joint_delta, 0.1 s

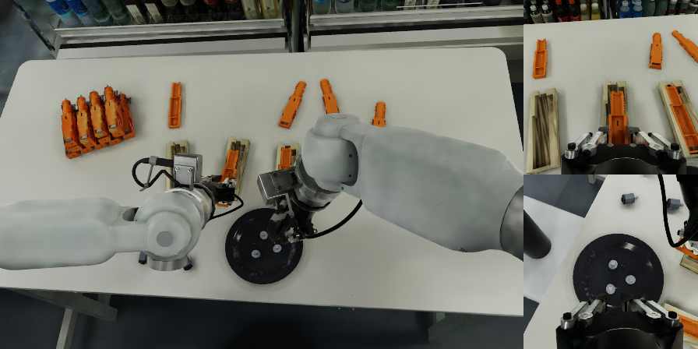R joints 40 45 -98 98 36 -10 -50, 409 -116 52, -12 34 -93, 92 38 2, 20. L joints -11 -64 71 -103 -118 3 -68, 534 0 47, 61 -8 -79, -12 -99 0, 26. Camera 154 -205 872, 42 15 -90, 6 -99 -13

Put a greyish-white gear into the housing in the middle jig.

R504531494475474550462499 L490500511501494493505487
